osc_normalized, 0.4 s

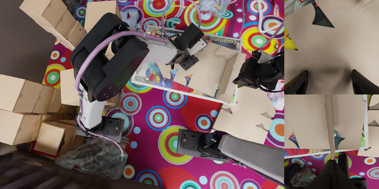R 246 -290 311, 1 16 -99, -36 -92 -15, 0. L 381 -132 211, 39 -45 -80, -75 -66 1, 63. Camera 62 2 756, 19 10 -98, 16 -98 -8

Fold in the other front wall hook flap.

[-0.217, 0.124, -0.277, 0.006, 0.007, -0.052, 1.00, 0.000, 0.001, -0.005, 0.008, 0.001, 0.000, -0.41]
